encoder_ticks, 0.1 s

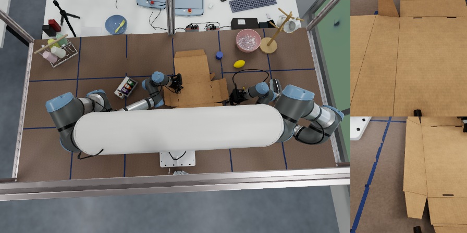R joints 41 -98 94 -10 131 -12, 318 -400 75, -4 57 -82, 100 6 0, 0. L joints -31 -141 -55 -154 -117 3, 480 -59 17, 3 -57 -82, -100 -5 0, 0. Camera -148 13 1628, 24 0 -97, -5 -100 -1
2510,930,3120,1933,3539,1908,0,1700,442,1418,298,714,2080,0

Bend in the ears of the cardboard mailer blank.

2507,921,3122,1942,3536,1909,0,1700,444,1417,300,714,2080,0
